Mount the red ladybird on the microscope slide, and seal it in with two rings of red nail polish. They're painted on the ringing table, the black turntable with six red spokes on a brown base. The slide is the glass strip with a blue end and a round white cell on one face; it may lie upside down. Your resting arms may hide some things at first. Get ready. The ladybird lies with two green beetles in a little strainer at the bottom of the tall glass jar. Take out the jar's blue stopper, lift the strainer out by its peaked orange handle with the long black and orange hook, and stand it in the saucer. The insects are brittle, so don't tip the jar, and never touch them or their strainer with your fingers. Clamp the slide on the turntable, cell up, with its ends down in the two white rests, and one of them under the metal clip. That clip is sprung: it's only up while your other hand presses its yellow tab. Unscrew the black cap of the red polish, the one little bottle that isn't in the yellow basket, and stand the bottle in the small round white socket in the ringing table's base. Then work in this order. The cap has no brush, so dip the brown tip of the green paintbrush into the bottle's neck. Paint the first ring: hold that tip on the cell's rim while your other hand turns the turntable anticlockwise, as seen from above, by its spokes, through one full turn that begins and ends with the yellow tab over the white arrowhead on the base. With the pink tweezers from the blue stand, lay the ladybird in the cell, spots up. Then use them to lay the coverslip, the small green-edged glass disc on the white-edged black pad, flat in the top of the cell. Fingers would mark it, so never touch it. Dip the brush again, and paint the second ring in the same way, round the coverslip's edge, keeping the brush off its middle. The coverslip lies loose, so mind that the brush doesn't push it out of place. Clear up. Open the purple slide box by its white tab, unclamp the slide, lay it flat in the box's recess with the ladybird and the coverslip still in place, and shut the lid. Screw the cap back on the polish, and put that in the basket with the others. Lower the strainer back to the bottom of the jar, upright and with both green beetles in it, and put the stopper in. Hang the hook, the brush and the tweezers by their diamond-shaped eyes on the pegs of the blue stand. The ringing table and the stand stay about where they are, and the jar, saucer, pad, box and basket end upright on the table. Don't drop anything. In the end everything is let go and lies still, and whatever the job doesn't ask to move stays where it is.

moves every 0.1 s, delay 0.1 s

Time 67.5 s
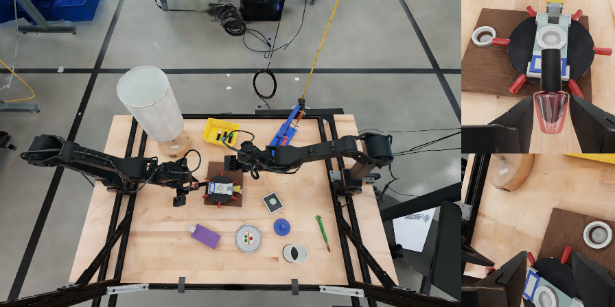C565 R495700331431568525573564526033 L468709310572569503505499400026

L526487489500501486490
L530489498500501484490
L528496512501502484490
L524501523501502485490
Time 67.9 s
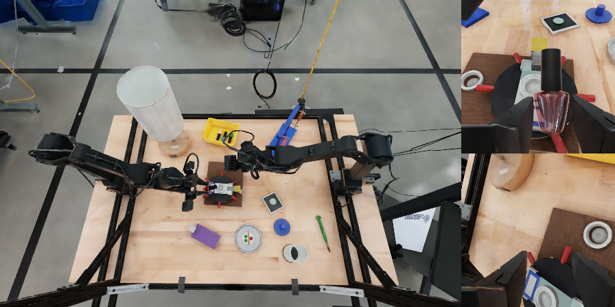C565 R495700331431568525573564526033 L479706308585553502503499400026

L515503522501502490490
L510503523500501493490
L507507526500501495490
L507507526500501495490
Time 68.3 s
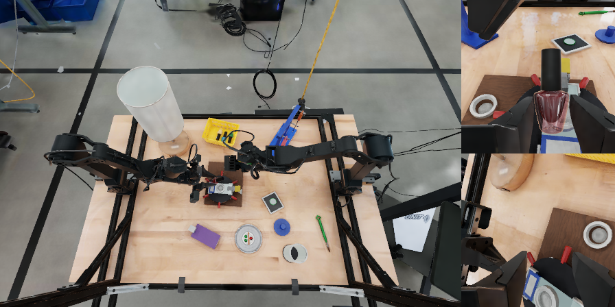C565 R495700331431568525573564526033 L484708319590543501502498400026

L505505520501501496490
L503503513501501497490
L503502511
L502502510500501498490
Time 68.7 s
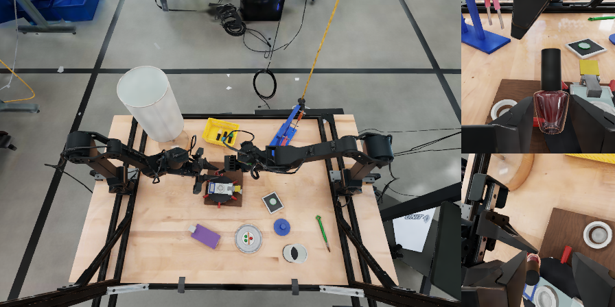C565 R495700331431568525573564526033 L486710325592540500500499400026

L502502510
L502501508500500498490
L502501505
L501500505500500498490
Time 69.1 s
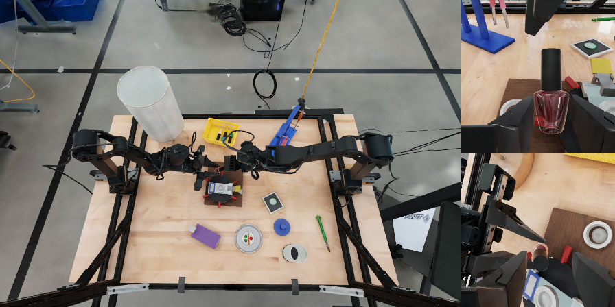C565 R495700331431568525573564526034 L486712328592538500500498400026

L501500505
L501500505
L501501505
L501500503500501499490
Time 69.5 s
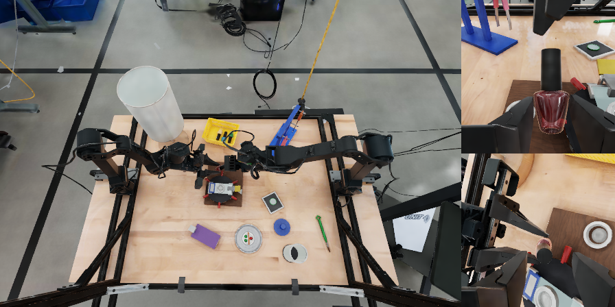C565 R495700331431568525573564526034 L487712330593537499500498400026

hold
hold
hold
hold
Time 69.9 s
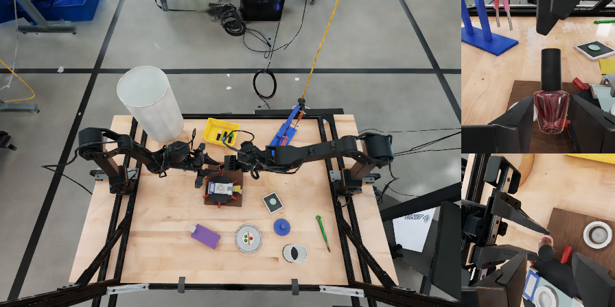C565 R495700331431568525573564526034 L487712331593536499499498400026

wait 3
R495505501499499498500
R490508501498499497500
R490509501499499497500
R494506500
R495505500
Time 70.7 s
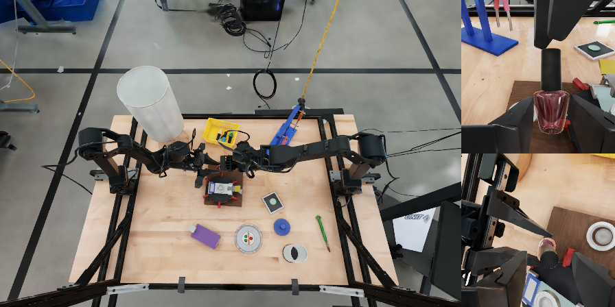C565 R492703331433571524574562525034 L487712331593536499499498400026

R495504499
R495504499
R496505499
R497505500
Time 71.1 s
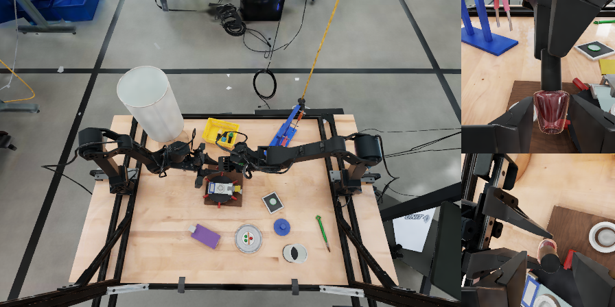C565 R490705331433571524574562526034 L487712331593536499499498400026

R496503500
R497503500
R498503500
R499501500499500500473
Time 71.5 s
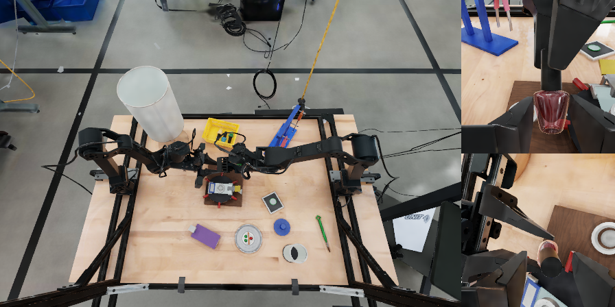C565 R489706331433571524574562526034 L487712331593536499499498400026

R500501500499500500473
R500500499500500500484
R500501499500500500494
R499500500500500500494
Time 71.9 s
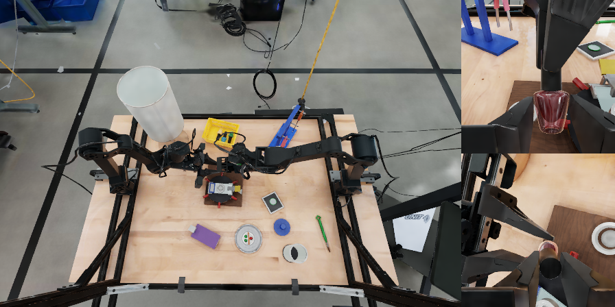C565 R489706331433571523574562526014 L487712331593536499499498400026

R500500500500500500494
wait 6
R500500500505494500490
R500500499510488500490
R500500499513485500490
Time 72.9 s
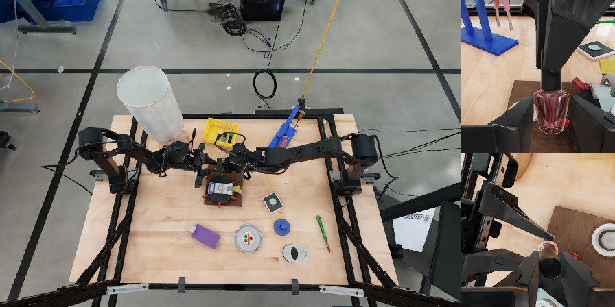C565 R489706331431569523572560535014 L487712331593536499499498400026

R500500499513485500490
R500500500513485500490
R499500500513485500490
R500500500513485500490
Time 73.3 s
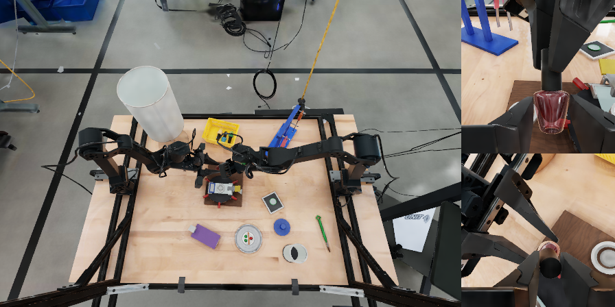C565 R489706331427565519562552559014 L487712331593537499499498400026

R500500499513484500490
R500500500508491500490
R500500499503497500490
hold
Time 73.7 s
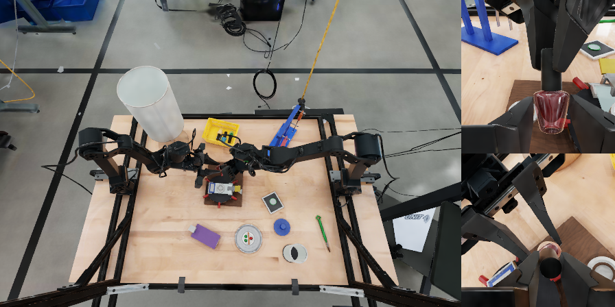C565 R489706331424563516553544573014 L487712331593537499499498400026

hold
hold
hold
L500500501500500500517
L500500500500500500517
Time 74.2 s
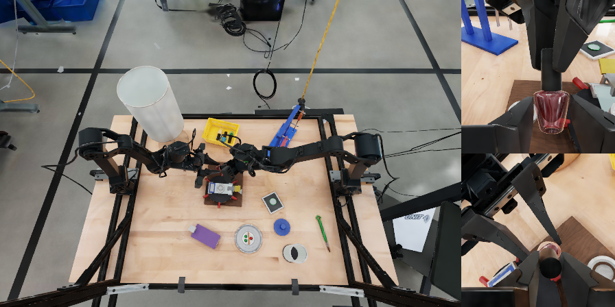C565 R489706330424563516553544572014 L487712331593537499499498400028

L500500500501500500513
hold
hold
hold
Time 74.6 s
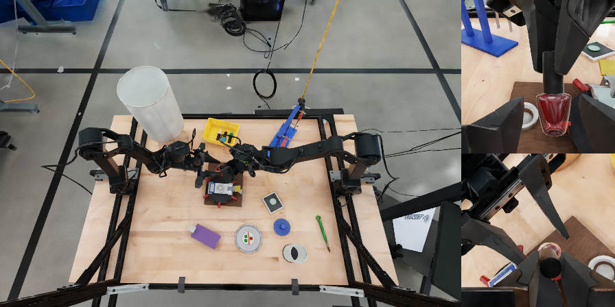C565 R489706330424563516553544573014 L487712331593536499499499400041

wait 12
L487496500
L475491500
L471493495500500504500
L474495488500500509500
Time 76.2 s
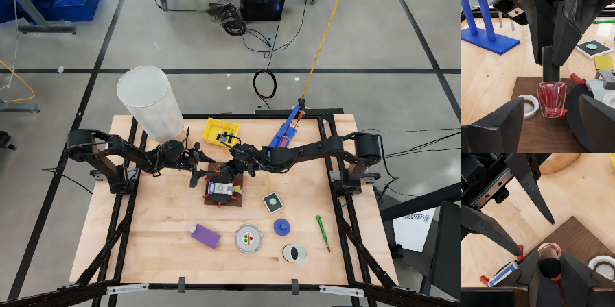C565 R489706330424563516553544573014 L479709330593537499499499400041

R502496503499502494490 L480499483499500513500
R503493505498505488490 L485501481500500515500
R505493506497506484490 L489501480500501516500
R505496506497506484490 L489501480500500516500
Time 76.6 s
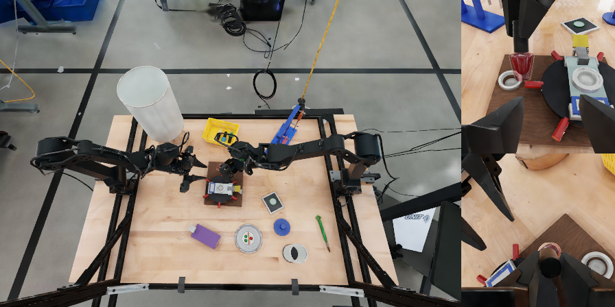C565 R490704332434573518562538569014 L472709323583556498498500400041

R504499507498506484490 L489500481500500515460
R504501507498507484490 L489500480500501515460
R504503506498507485490 L490500481500500515472
R505505506498506485490 L490500481500500514491
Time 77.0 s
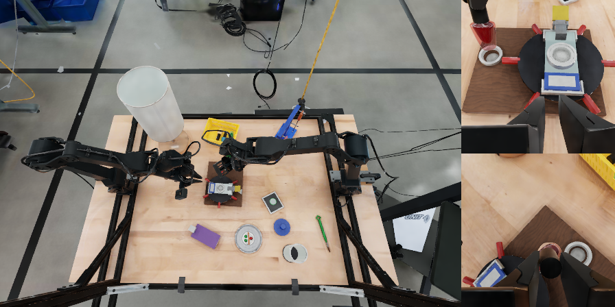C565 R491704334453586521574525562014 L468709315569572497497499400000

R504508506498506485490 L494499489500500508500
R504509506498506485490 L498500497
R505512506498506486490
R504512505498505487490
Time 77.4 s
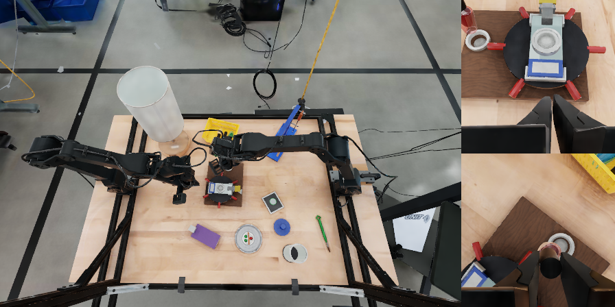C565 R493707336473594521582511556014 L466709312564577498498499400000

R503511504499504489490
R502510503499502494490
R501508502500501497490
R500507501
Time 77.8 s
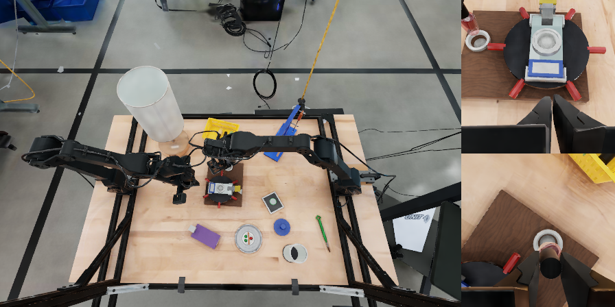C565 R494711338483596521585503552014 L466709312564577498498499400000

R500505500500501499490
R501506501
R500505501500501499490
R500506501
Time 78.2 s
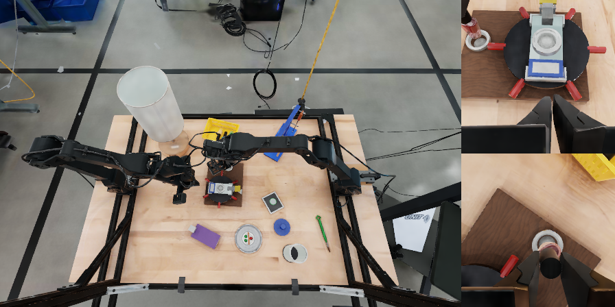C565 R494713337485597521585502552014 L466709312564577498498499400000

R500503501
hold
hold
hold
